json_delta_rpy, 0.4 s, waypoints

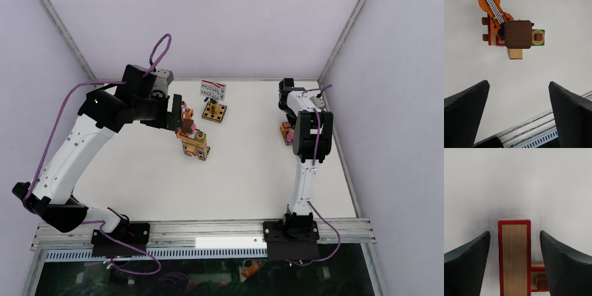R 457 -411 45, 11 -70 -71, -99 -15 0, 53. L 281 101 314, 57 -37 -74, -37 -91 18, 64. Camera -154 -36 928, 48 -3 -88, -2 -100 2

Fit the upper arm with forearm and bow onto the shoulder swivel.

{"right": {"position": {"x": 0.0, "y": 1.0, "z": 1.9}, "rotation": {"roll": 0.2, "pitch": 0.1, "yaw": 0.2}, "grip": 0.62}, "left": {"position": {"x": -52.6, "y": 16.2, "z": 13.6}, "rotation": {"roll": -3.4, "pitch": -27.8, "yaw": 0.7}, "grip": 0.66}}
